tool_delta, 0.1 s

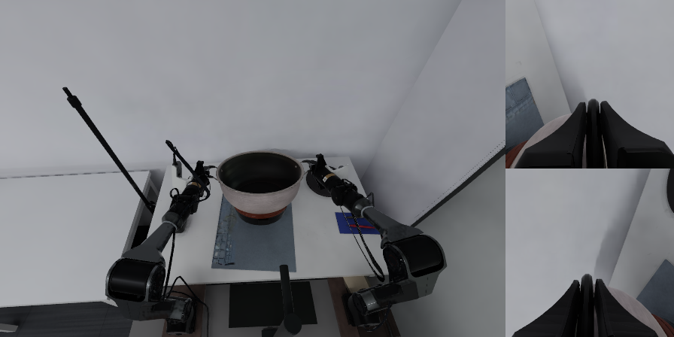R 220 662 586, -23 37 90, 17 93 -33, 12. L -199 658 559, 10 36 93, 12 -93 35, 12. Camera 891, -2 76 65, 100 2 0

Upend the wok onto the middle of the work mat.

R506460486491499502488 L502541489508497497488
